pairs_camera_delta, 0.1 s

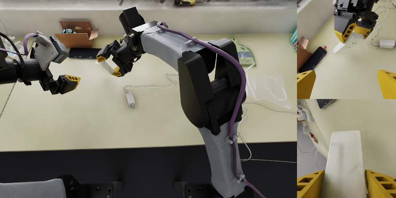R -155 -125 573, -79 29 54, 59 59 55, 54. L -245 -98 476, 56 -23 79, 56 82 -16, 87. Camera 552, 0 -45 -89

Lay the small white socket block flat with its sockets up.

R: position x=+6 y=-8 z=-43 rotation rx=-18.9 ry=-6.2 rz=+9.3 grip=-41 | L: position x=+15 y=-15 z=+19 rotation rx=+17.1 ry=+7.2 rz=+10.2 grip=-1
